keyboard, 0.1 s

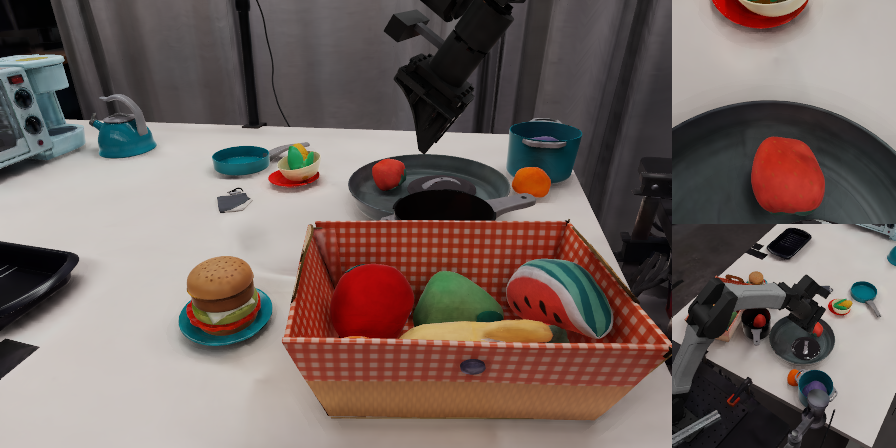R 136 217 653, -50 82 28, 49 0 87, 52. Camera 318, -2 48 88, 100 5 0

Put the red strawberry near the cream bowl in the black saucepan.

> r1
